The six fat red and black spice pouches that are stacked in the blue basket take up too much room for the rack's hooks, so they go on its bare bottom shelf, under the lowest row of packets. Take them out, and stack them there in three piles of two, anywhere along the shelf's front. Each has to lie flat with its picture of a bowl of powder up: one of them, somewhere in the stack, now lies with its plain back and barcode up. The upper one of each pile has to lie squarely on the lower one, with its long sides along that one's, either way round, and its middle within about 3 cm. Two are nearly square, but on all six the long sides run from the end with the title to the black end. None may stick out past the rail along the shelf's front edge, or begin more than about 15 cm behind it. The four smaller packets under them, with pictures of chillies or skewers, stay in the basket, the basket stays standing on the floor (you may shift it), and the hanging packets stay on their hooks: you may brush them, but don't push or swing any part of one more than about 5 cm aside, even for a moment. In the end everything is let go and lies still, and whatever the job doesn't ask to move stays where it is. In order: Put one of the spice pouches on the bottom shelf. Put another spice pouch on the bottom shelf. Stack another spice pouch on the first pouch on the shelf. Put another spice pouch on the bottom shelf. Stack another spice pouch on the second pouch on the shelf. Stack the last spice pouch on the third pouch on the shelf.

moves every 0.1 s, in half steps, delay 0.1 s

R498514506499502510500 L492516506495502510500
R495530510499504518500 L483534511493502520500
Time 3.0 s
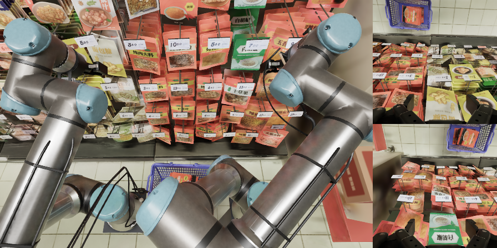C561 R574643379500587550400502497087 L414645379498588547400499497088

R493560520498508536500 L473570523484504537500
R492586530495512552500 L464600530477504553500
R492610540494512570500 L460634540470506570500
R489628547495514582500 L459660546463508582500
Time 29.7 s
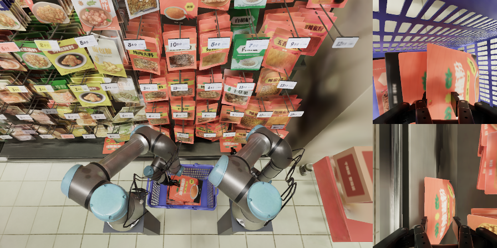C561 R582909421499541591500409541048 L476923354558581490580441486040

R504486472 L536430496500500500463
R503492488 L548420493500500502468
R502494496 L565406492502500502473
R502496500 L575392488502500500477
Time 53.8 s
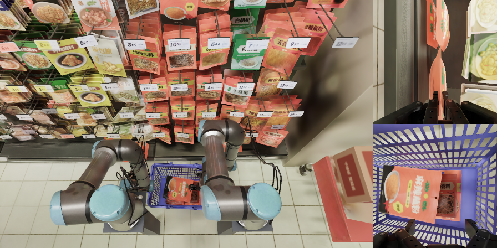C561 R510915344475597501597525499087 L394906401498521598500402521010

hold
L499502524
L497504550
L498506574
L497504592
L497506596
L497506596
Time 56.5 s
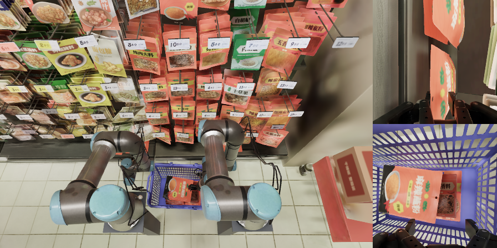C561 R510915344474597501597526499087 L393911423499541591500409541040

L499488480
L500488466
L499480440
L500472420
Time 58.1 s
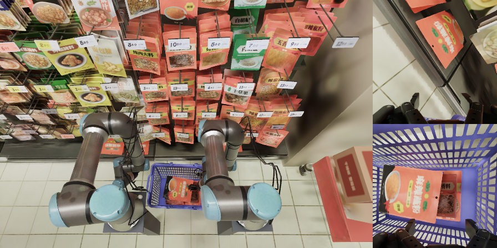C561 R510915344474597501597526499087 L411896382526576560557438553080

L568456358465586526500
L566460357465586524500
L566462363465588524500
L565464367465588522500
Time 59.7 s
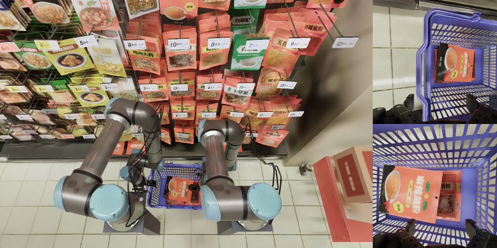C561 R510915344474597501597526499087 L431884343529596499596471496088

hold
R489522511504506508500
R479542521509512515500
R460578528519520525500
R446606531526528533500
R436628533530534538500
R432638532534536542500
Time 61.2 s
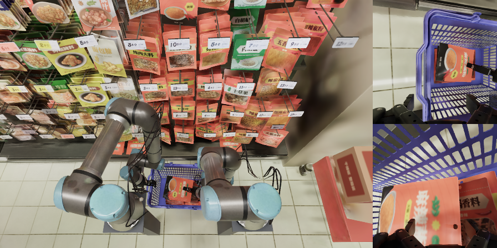C561 R493946353451581532583554487087 L431884343529596499596471496088

R476516501
R476510499
R478502499
R478498499
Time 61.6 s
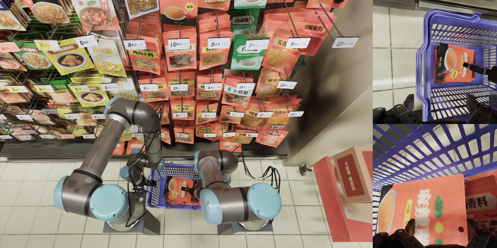C561 R490949353451581532583555487087 L431884343529596499596471496088

R482490501500500500460
R484484505500500500460
R490478503500500500460
R494476502
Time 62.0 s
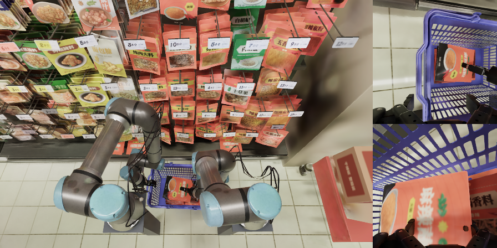C561 R488948353451581532583555487083 L431884343529596499596471496088

R500500500
R500500500500500500504
R500502500500500500505
R502500498500500500506
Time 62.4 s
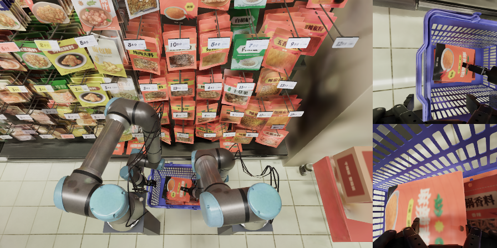C561 R488947353451581532583555487072 L431884343529596499596471496088

R502498496500500500506
R504496496500500500505
R502496496
R502496500
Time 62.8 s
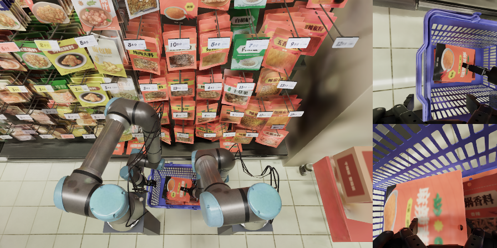C561 R488947353451582531583555487078 L431884343529596499596471496088

hold
hold
hold
hold
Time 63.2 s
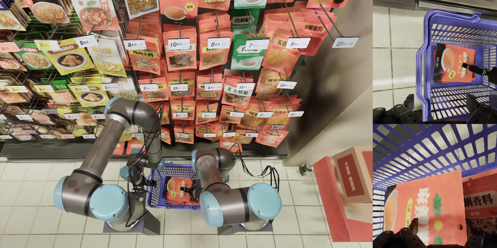C561 R488946353451581532583555487078 L431884343529596499596471496088

hold
R498496502
R496490500
R496482500500500500460
R494476500500500500460
R496472500500500500460
R496468500
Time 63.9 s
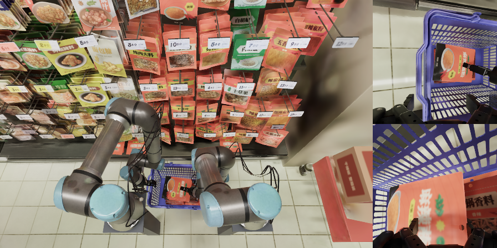C561 R488944353451581532583555487071 L431884343529596499596471496088

R498464500500500500460
R502464498500500500460
R502458496500500500460
R502452496500500500460
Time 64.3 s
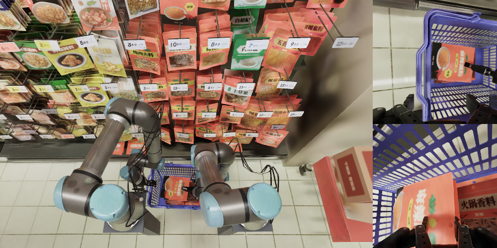C561 R488940353451581532583555487043 L431884343529596499596471496088

R498442500500500498460
R492434504500500498462
R478418505500500498465
R468404506500500498469
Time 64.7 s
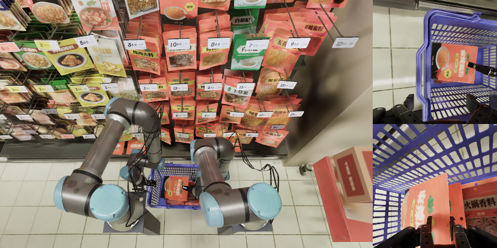C561 R487933354451581532583555488029 L431884343529596499596471496088

R448382507500500500473
R431364508500500500476
R446340505498500498480
R466318502498500496484
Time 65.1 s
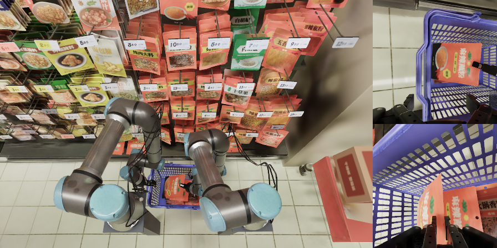C561 R482920355451581532583555488013 L431884343529596499596471496088

R488302497498500494488
R502292496498500492490
R512288495498500492490
R518286493499500490490
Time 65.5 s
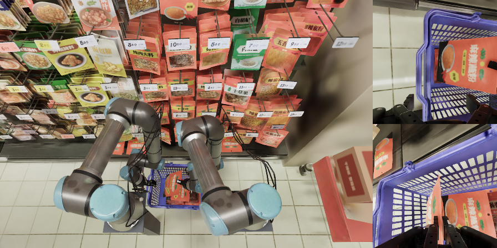C561 R479897355453583531584553487010 L431884343529596499596471496088

R522284493499500490490
R522284493499500490490
R522310493498500492490
R520336493498500494490
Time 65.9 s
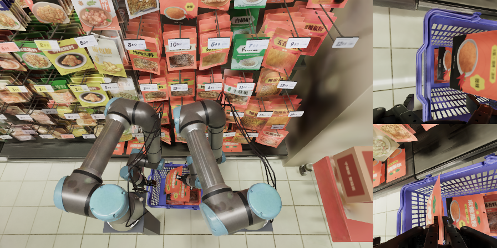C561 R481871355456585531586549487009 L431884343529596499596471496088

R516388495
R510430497
R506462496
R502482498
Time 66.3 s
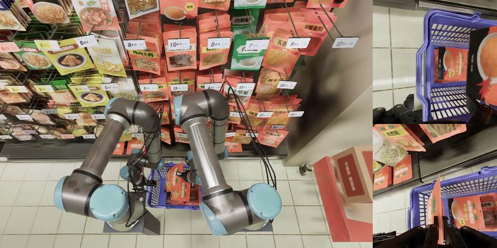C561 R483855354458585531587547487009 L431884343529596499596471496088

R502492498
hold
hold
hold
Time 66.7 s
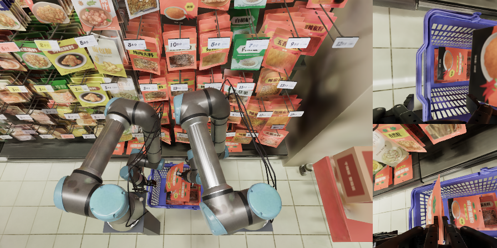C561 R484854354458586530587547487009 L431884343529596499596471496088

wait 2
R511502511504510502490
R523500519508520506490
R542498534511536513490
R558496543515550521490
R571496552518564529490 L512504495500506504460
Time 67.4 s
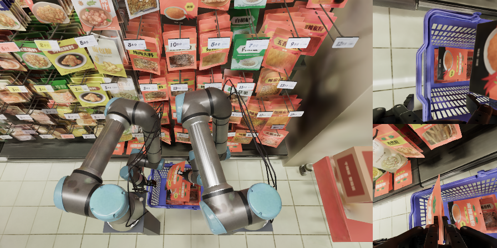C561 R486853357459584536585550482009 L431884343529596499596471496088

R581496559522576535490 L527508489500514506460
R591506561526582541490 L551520481499528512460
R597514563530586546490 L570528472499540516490
R611536564532588546490 L584544475503560520460
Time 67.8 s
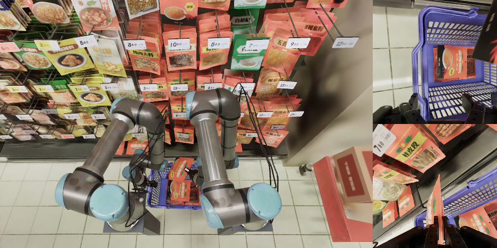C561 R495854364462574555569563464009 L434885342527596497596473491070

R625554563536588546490 L589558479509574521460
R645572556536588542490 L578570506515586517460
R663586553536590540490 L562580529519592511460
R684586548528586532491 L554584543522596507460
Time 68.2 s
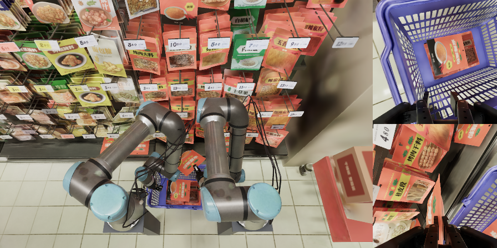C561 R510859372474559577540579453009 L444891340517598493591482464034

R696584543521584525491 L549586549522600505473
R706574543511576519491 L547592549522600505486
R712564546505570512491 L547596547522602505492
R714560548502562508491 L542606546524602505500
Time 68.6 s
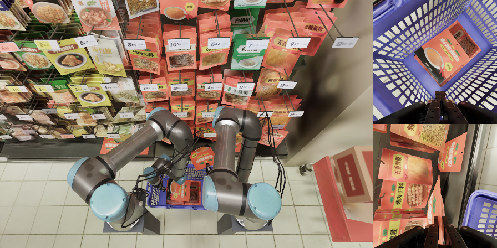C561 R533869378497549587513587452009 L450901345512599496569489429002

R713558552500556506491 L537612548524602505500
R707568556506548502491 L521618547526600505500
R703578559512540499491 L507622546526600505500
R684596570524530493491 L484618539526592505500
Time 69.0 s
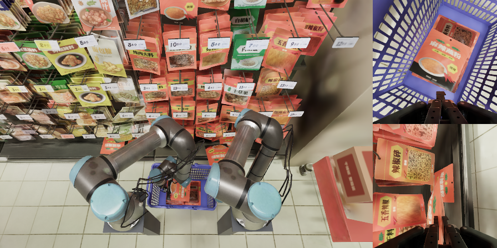C561 R559877385517548586499587451009 L454915351510600502533498406000

R670610577537522490491 L464614534524586505500
R628612581545510490491 L465622524520562505500
R592606583549500491491 L471632516514540507500
R552586573544492494491 L481640511510522507500
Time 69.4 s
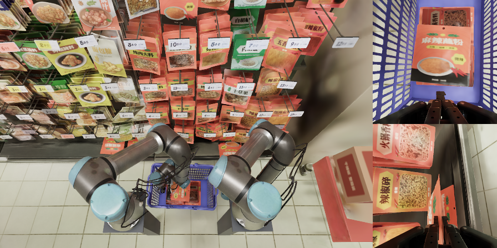C561 R579889395527536589497593463009 L451929355509599508499508400000

R523570561538488498491 L488642505508510506500
R508546542526490499491 L492626504506504506500
R501528526516492501491 L496608502504502504500
R499516514510496501491 L506578498
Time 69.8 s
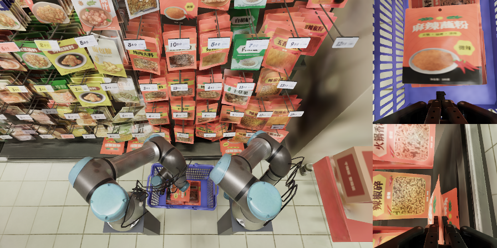C561 R584898403524521595500598479009 L449946356507599511492512401000

R498508506 L516554499
R498504502 L532532496
L544516496
L554506495
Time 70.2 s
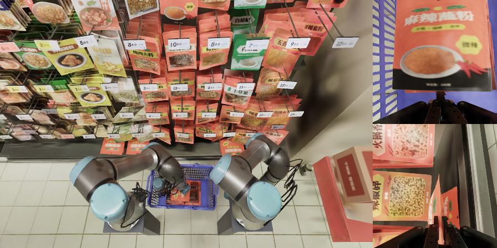C561 R584899404523518596500598482009 L451954356506599512491512401000

L558502495
L562498495
L562498495
L564496496
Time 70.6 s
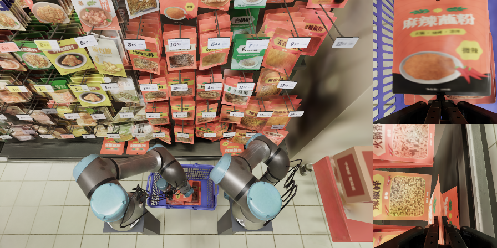C561 R584900404523517596500598482009 L458954355506599512491512401000

L564496496
L544488496498498500500
L526478497498496498500
L510456501490474493500
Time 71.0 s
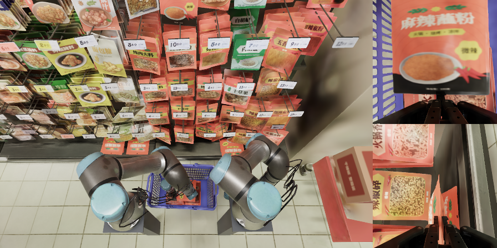C561 R584900404523517596500598482009 L464954354506599512491512401000

L504436502485454487500
L500422500477432483540
L500414498471416478540
L502412494467406476540
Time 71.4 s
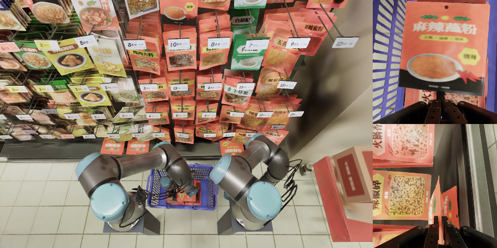C561 R584900404523518596500598482009 L465947354509599507508506401000

L505414490465402474540
L507416488463398474540
L509418486463398474540
L509420486463398474540
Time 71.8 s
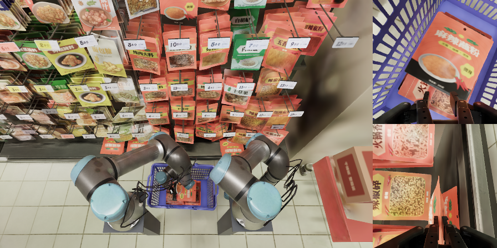C561 R584899404523518596500598482009 L465937352518598498546490412040

L509420486463398474540
L509420486463398474540
L509420486463398474527
L509420488463398474514
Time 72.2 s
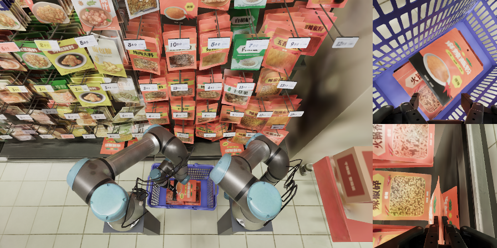C561 R584899404523518596500598482009 L465928350530595494576472442077

L509420488463396474508
L506438492471422480500
L504456496481446487500
L504474500488470491500
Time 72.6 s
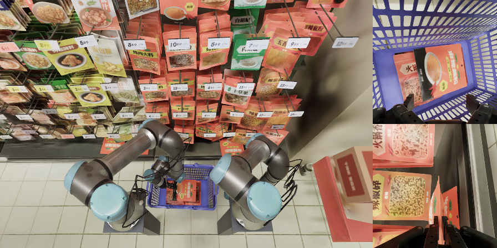C561 R584899404523518596500598482009 L466919348542591495589458481088

L504486502494486496500
L504492504498494498500
L502496504
L502498504
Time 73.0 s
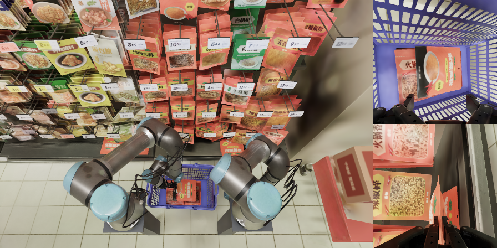C561 R584899404523518596500598482009 L466917348545589495589455491088

hold
hold
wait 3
R499500526
R499502552
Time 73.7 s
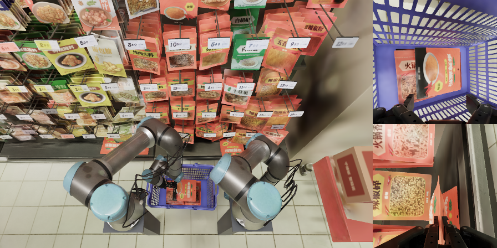C561 R584899404523517596500598482009 L466916348545589496589455491088

R498502576
R499502592
R499504596498500498491
R499506596
